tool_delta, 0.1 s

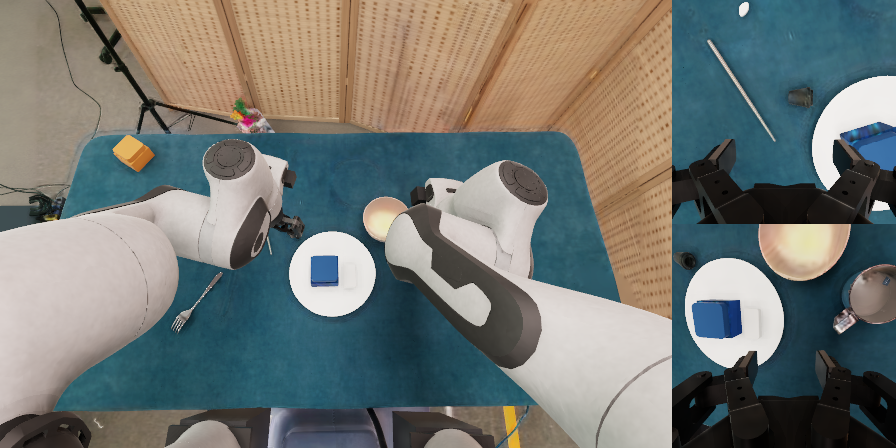R 145 702 211, -26 97 0, 96 26 3, 52. L -133 746 294, 2 100 9, 96 0 -28, 85. Camera 869, 1 93 38, 100 -1 0

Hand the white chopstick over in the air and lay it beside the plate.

R500500500500500500501 L517456539503491449499
